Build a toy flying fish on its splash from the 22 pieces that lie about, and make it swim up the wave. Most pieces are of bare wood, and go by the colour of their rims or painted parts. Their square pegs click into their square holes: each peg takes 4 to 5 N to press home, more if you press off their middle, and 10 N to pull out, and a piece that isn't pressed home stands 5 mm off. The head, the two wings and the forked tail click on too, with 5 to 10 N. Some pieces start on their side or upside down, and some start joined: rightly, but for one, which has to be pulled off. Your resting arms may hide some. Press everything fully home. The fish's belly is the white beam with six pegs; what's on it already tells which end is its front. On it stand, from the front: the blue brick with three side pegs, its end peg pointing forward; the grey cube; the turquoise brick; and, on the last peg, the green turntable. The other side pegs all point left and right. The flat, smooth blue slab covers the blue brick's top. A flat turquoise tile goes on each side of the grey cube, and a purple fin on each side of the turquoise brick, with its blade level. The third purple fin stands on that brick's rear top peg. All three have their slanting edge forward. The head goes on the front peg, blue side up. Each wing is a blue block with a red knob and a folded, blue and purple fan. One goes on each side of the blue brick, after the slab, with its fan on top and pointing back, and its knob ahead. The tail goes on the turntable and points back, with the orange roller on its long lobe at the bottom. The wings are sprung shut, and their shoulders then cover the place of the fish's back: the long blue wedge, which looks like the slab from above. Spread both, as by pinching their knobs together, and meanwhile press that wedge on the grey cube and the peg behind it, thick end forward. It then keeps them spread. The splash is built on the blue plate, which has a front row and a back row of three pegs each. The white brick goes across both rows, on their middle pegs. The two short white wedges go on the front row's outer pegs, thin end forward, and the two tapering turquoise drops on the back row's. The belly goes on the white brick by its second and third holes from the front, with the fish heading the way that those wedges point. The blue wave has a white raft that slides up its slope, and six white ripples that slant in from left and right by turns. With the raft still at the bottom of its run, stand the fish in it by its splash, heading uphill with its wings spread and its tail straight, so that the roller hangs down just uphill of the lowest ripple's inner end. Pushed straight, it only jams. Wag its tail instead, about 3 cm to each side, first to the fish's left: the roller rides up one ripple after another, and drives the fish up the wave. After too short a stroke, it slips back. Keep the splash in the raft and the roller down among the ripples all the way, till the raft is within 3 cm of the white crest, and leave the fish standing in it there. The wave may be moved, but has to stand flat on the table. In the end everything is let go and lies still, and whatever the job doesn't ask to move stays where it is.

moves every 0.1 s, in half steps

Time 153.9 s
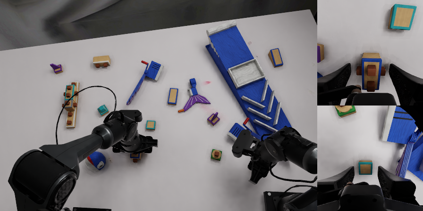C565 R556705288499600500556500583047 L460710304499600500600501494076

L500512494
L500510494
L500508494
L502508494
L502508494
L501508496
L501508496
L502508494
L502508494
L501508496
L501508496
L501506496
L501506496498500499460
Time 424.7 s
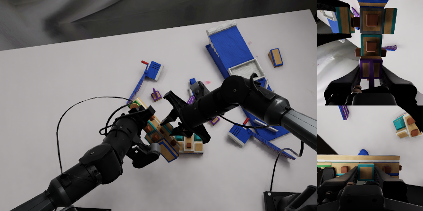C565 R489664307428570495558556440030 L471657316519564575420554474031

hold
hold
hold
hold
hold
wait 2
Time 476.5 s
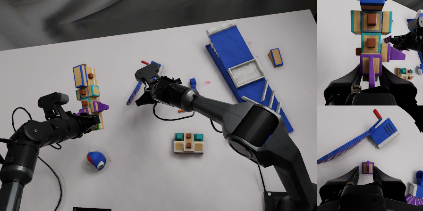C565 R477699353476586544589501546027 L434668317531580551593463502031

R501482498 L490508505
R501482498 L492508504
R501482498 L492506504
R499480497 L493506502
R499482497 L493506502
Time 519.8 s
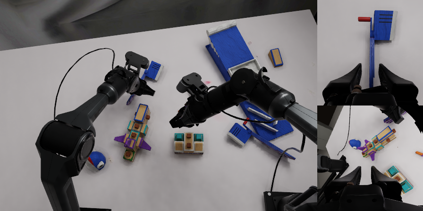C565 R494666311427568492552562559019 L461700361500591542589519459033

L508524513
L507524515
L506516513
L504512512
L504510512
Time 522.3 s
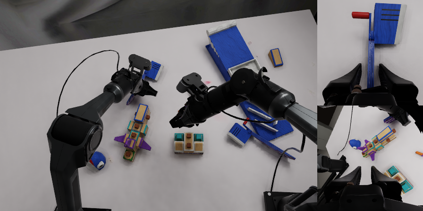C565 R494666311427568492552562559019 L462708365500590543590519460033

hold
hold
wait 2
L500500500500500500466
L500500500500500500466
L500500500500500500482
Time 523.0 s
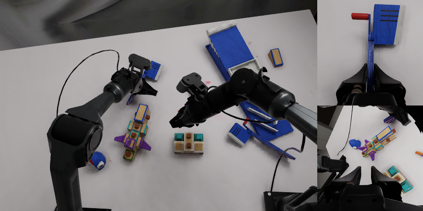C565 R494666311427568492552562559019 L462708365500590543590519460010

L500500500500500500490
L500500500500500500490
L500500500500500500490
R518498504503502497500 L500484500
R535496508508504494500 L501470498
R560494515514508490500 L501458498
R581498518515512486500 L501448498
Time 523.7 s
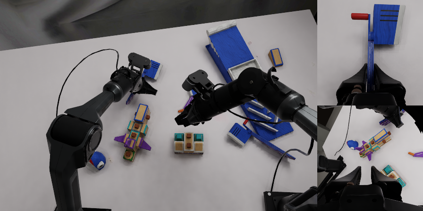C565 R498664312428570497554558561019 L461707365499591543590519460010

R566504512510510489500 L501454498
R567504513511510487500 L507450486
R576504514512512485500 L511444474501498498490
R564504512510510489500 L509452474
R549506506505508491500 L516444461496496499490
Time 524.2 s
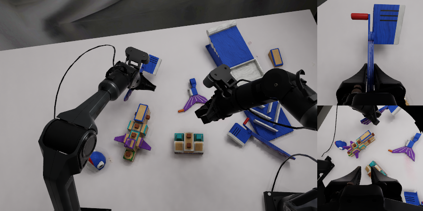C565 R513662316435575511563546563019 L461697364499590544590520462010

R537508504505504493500 L522438450494494498490
R535508504505504493500 L525428441494492498490
R525508502502502494500 L520446456496494499490
R515510499 L522448455496494499490
R510510497 L524446449494492498490
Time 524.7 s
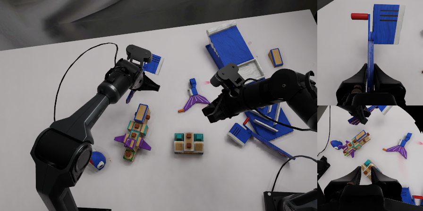C565 R517662317437576514565543562019 L465686356497591542592519465010

R505508498 L529434440494488498490
R505508498 L540436434496482499490
R505508498 L548444430496476499490
R505508498 L544456435496474499490
R505508498 L545488444498470499490
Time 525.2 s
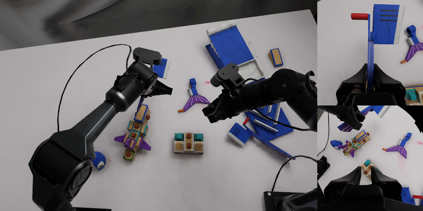C565 R517662317437576514566543562019 L473677345493592538595517476010

R505508498 L547518451502464501490
R505508498 L536522464501470503490
R503506499 L521548484501478503490
L508568501501484504490
L507582511501484504490
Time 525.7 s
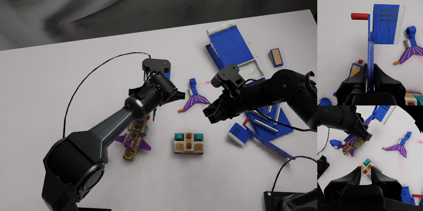C565 R518662317437577514566542562019 L480684341485591538598518495010

L504562508501490503490
L504554506501494503490
L506548508
L505550510502496501490
L504548508
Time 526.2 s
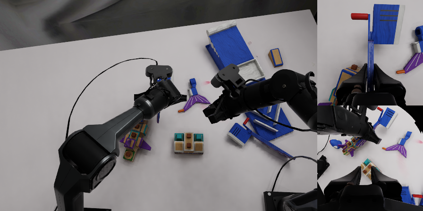C565 R518662317437577514566542562019 L481695343483591538598518500010

L501540504
L499532504501498503490
L497522501
L496520499
L497520497
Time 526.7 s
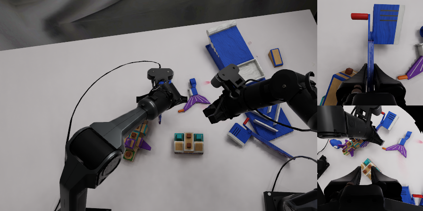C565 R518662317437577514566542562019 L482701345482590539598518502010

L497522497
L497522497
L495520496
L495514496
L496508494
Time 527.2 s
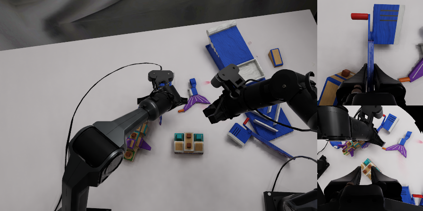C565 R518662317437577514566542562019 L482704345483590539598518502010

L496506494
L496504494
L496504494
L496504494
L495504496
L495504496
L495504496
L498504495
L497504497
L497502497
L497502497
L497502497
L497502497
L497502497
L497502497
L497502497
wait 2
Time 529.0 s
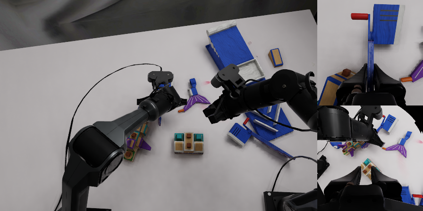C565 R518662317437577514566542562019 L481704344482590539598519502010

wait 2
L500506500
L500512500497498501490
L501512498
L502514501
L504512501
L504510501
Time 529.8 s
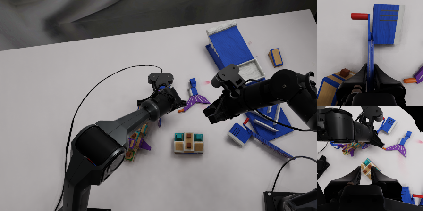C565 R518662317437577514566542562019 L480707344480591537598520503010

L503508503
L503506503
L504504501
L504502501
hold
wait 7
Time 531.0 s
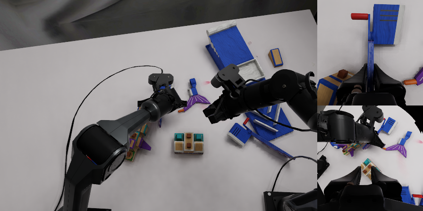C565 R518662317437577514566542562019 L481708344481591537598520503010

L502500501500500500517
L500500500500500500517
L500500500500500500512
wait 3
L502486494
L507472487
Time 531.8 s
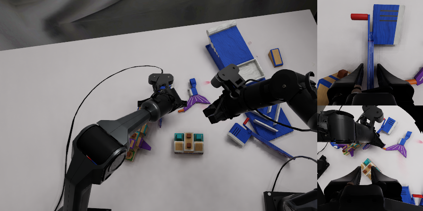C565 R518662317437577514566542562019 L481708344481591538598520503026

L509458482
L509448480
L510444478
L508446477
L497440471496504499528
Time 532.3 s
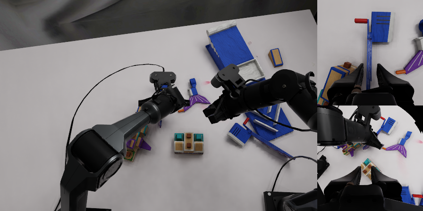C565 R518662317437577514566542562019 L483700341481590538598519503032

L487436466492506497528
L470434453486510497514
L459440441480510495500
L455444435478512496500
L445458432476512496500
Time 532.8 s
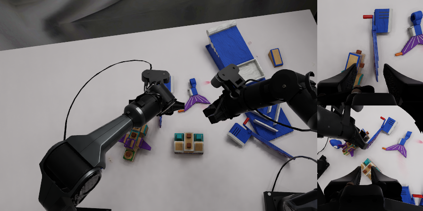C565 R518662317437577514566542562019 L479687332487594532599516494053

L443472427476514496500
L442482424474516495500
L443492421473516493500
L443498421473518493500
L443502421473518493500
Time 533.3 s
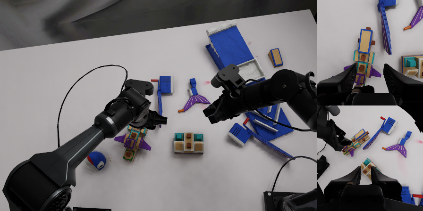C565 R518662317437577514566542562019 L467684318494598517598510481053

L449516427475516493500
L459526437479514495500
L467530448483510494500
L474526459487508495500
L481520470491506495500
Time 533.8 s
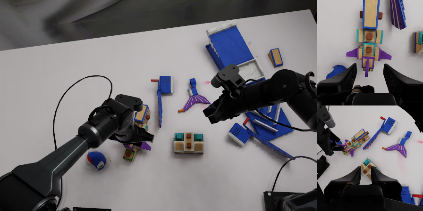C565 R518662317437577514566542562019 L459689306496600504596505472053

L488510479496504494500
L493510485496504494500
L494510487496502494500
L494512487498502495500
L494514487497502497500
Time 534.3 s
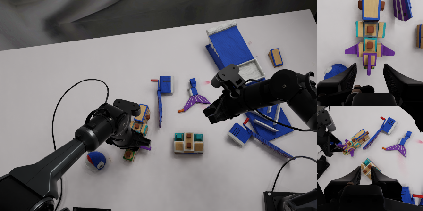C565 R518662317437577514566542562019 L457692304498600502595503470053

L494512487
L494512487497502497500
L495510490
L498504493
L499500496
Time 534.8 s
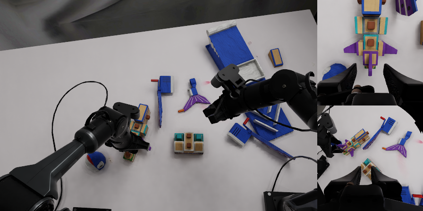C565 R518662317437577514566542562019 L456694302498600501595502468053

L499500496
L499500496
L499500496
L499500496
L499500496
L499500496
hold
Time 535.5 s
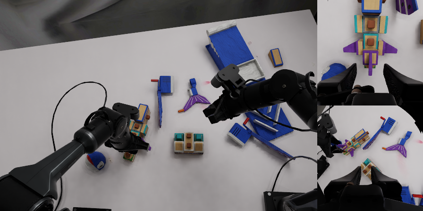C565 R518662317437577514566542562019 L456694302499600500595501469053

hold
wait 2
L500514500
L500528500
L500534500498500499500
L500536500
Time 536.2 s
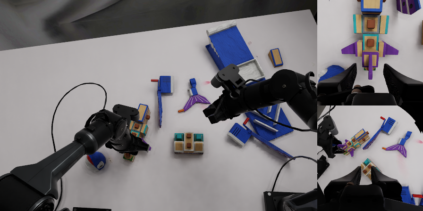C565 R518662317437577514566542562019 L456697302500600501595500469053

L501534498
L501530498
L501524498
L500522500
L501524498
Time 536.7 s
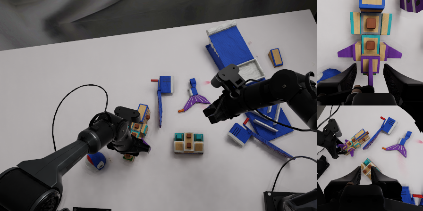C565 R518662317437577514566542562019 L456701302500600501595500469053

L499520497
L499520497
L499518497
L499516497
L499512497
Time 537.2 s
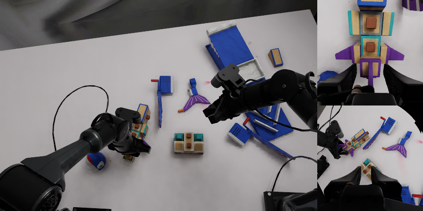C565 R518662317437577514566542562019 L456703302500600501595500469053

L499510497
L499508497
L499508497
L499508496
L499508496
L499508496
L499508496
L499508497
L499508497
L499504497
hold
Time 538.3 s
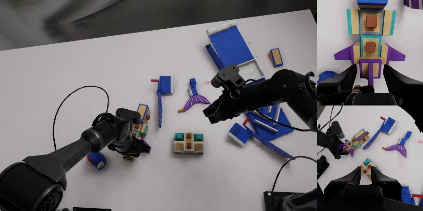C565 R518662317437577514566542562019 L456704302500600500595500469053

hold
L501502498498500499460
L500502500498500499460
L498502499498500499462
L498502499500500500470
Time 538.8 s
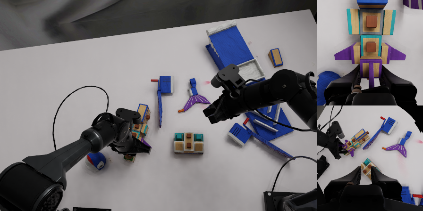C565 R518662317437577514566542562019 L456704302500600500595500469031

L498502499500500500470
L498502499500500500470
R507510505505496493529 L498488499
R512520508508492488529 L498472499
R523536514514484477515 L498460499
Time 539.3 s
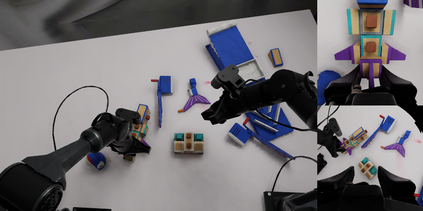C565 R519664317440579513566539565047 L456703301500600499595500469031

R529546521519480471500 L499448502
R531548528525476466500 L506448508502492494490
R529546531526474467500 L511454512503484492490
R529542533526472467500 L515456512500470487490
R529540533526472467500 L519454513500460483490
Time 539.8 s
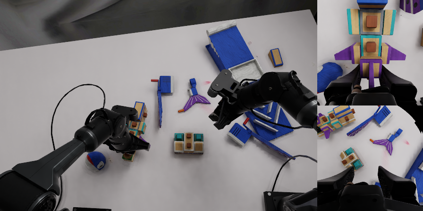C565 R525673320455588515560517578048 L456697301502600497597497475031

R529536533526470469500 L521452514500456481490
R526534535526470469500 L523450514500454481490
R523530536524468468500 L523452512498454480490
R522528535523468470500 L523452512497454480490
R519524536523466470500 L523456512496454482490
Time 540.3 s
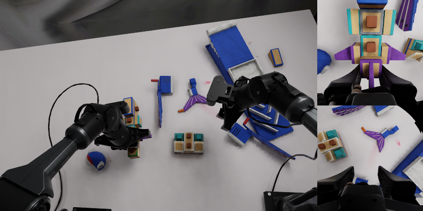C565 R531682326473594520540492591048 L460690302516599495598485510031

R516520539524466473500 L523456514496454482490
R513516541524464473500 L523458514496454482490
R511514540524464473500 L521458514494454481490
R507512541524462474500 L521458512494454481490
R505510540524462474500 L521458512494454481490
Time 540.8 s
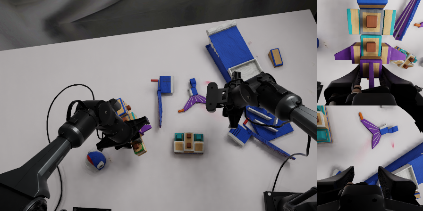C565 R535687332487595527513475596048 L464686303527596495588477542031

R503508539521462476500 L521460512494454481490
R499508538521462476500 L523460512492456480490
R497506539521460476500 L523462512492456480490
R492504540521460476500 L521462514492456480490
R489504538521458478500 L521462514490456480490
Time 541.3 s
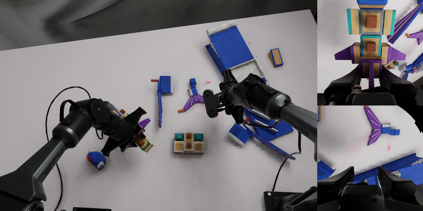C565 R537690338496594534481465592048 L468681304539592497568473569031

R486502540521458478500 L521462512490456480490
R482500538520458479500 L521464512490456480490
R480500538520458479500 L522466510488456481490
R477500536518458479500 L519468511488456481490
R475500536518458479500 L519468511488456481490
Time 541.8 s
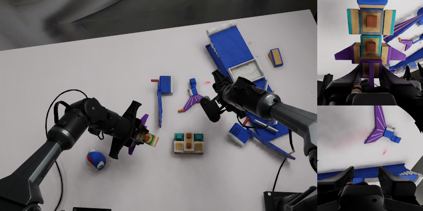C565 R536693343501591542451463579048 L472678305549587501541476588031

R471498534517456481500 L519466511488456479490
R467496533517456481500 L519468511486456478490
R465496532517456481500 L519468511486458478490
R462498529517456483500 L519468511486458478490
R460498528517454483500 L519468511485458478490
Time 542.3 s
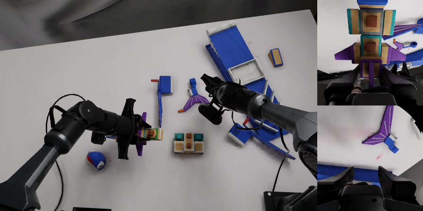C565 R532695348502587550425468558048 L475674306559581506511485598031

R458498528517454483500 L519468511485458478490
R456500523515454482500 L519470511483458477490
R455500520515454482500 L518470510483458477490
R453500519512454483500 L519472511483460477490
R452500517512454483500 L519474511483460477490
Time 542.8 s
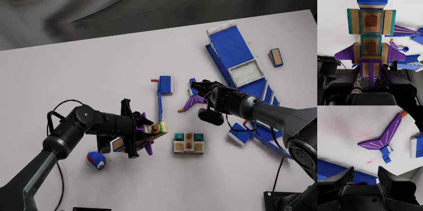C565 R527698351498583555407478530048 L479672308566574513481499598031

R450502514512454483500 L520474509481460476490
R449502512512452483500 L520474509481460474490
R446504509512452483500 L521476507480462474490
R449504507512456485500 L521478505481466474490
R458500506510468491500 L518478504488476481490
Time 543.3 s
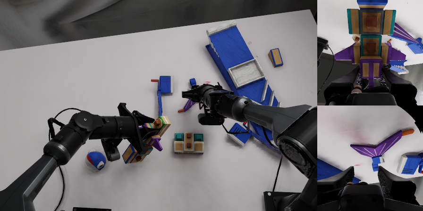C565 R520701352493581558400491500048 L481671310571567522457517589031

R462498506508472494500 L516480503491480484490
R465496504506474496500 L516480503491482484490
R465498503506474496500 L516482502491482484490
R465498503506476494500 L515480501491484484490
R471496503505482498500 L513480500494488487490
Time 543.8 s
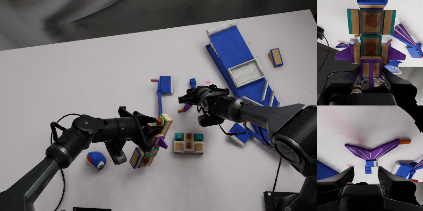C565 R516702352489580559401497485048 L483671311573563526448527581031

R471496503505482498500 L513480500494488487490
R471496503505482498500 L513482500494488487490
R474496501505484498500 L513482500496490488490
R476494502504488501500 L511480500499494491490
R480492503503492503500 L509480499500498494490
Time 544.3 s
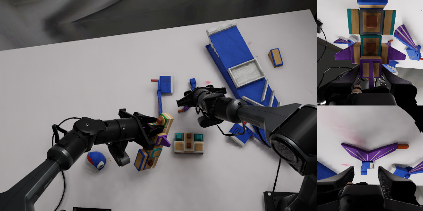C565 R514703352487580559403501477048 L484671311574562528444532576031

R484490503 L507480498500498494490
R486492504 L507480498500500494490
R486490504 L507480498
R486492504 L507480498
R486492504 L507480498
R486492504 L507480498
R486492504 L507482498
R486492504 L507486498
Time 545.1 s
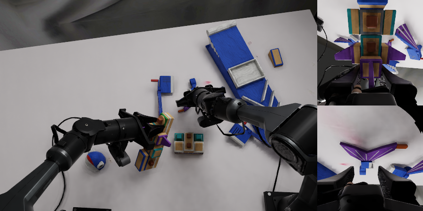C565 R513703352486579559403501476048 L484670311574561528444533576031

R489492502 L504490499
R491494501 L504494499
R494496500 L503496499
R494494500 L502496501
R494494500 L503496499
R494496500 L502496501
R494496500
R494496500
R494496500
R496496501
R496496501
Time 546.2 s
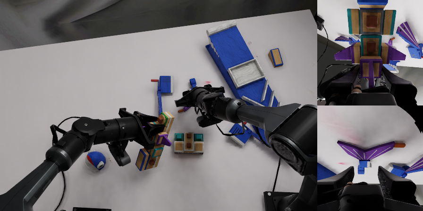C565 R512702352485579559403500475048 L484669311575560529444533576031

R497496501
R497496501
R497496503
R497496501
R497496501
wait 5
R504510508500502500500
R510522514
R509530518
R505530521
R505520517
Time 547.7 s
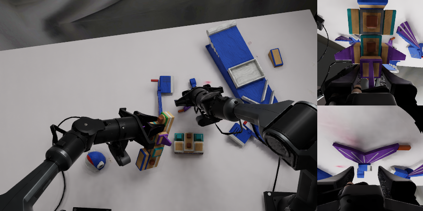C565 R512706354484579559403500475048 L484669311575560529445533576031

R503516516
R504516514
R505516517
R507512511
R507512511
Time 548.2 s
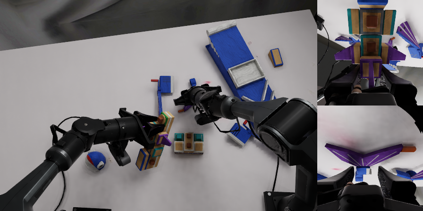C565 R511709356483579559403499474048 L484669311575560529445533576031

R504514512
R504514512
R505512510
R506508506
R507506505
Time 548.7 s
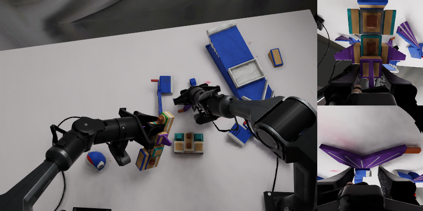C565 R510710357483579559403499474048 L484669311575560529445533576031

R509504505
R509504505
R508504503
R508506503
R508506503
R508504503
R508506503
R508504503
R508506503
R508506503
R508504503
R511506504499502496500
R514508503499502496500
R514508503
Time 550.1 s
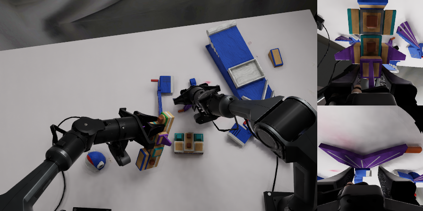C565 R510710357483579559404499474048 L484669311575560529445533576031

R514508503
R514508503
R514508503
R514508503
R514508503
R514508503
R514508503
R514508503
R514508503
R514508503
R514508503
R512508502
R512508502499502496460
R512506502499502496460
R506506500499502497467
